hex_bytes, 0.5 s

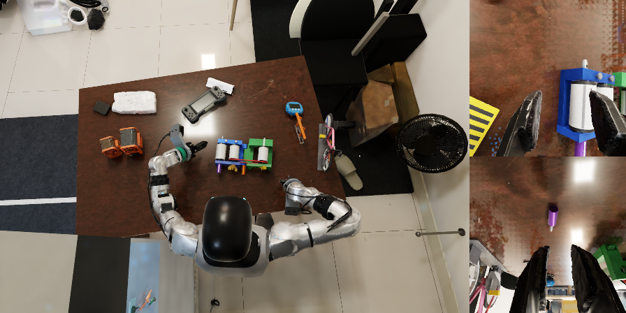R 204 1021 227, 5 90 43, -99 -1 12, 20. L -150 997 376, 56 61 56, 77 -63 -9, 49. Camera 1078, -1 95 31, 100 1 0

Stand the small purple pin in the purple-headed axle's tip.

82A7E584F8267D9808BF38008008008008008005EE
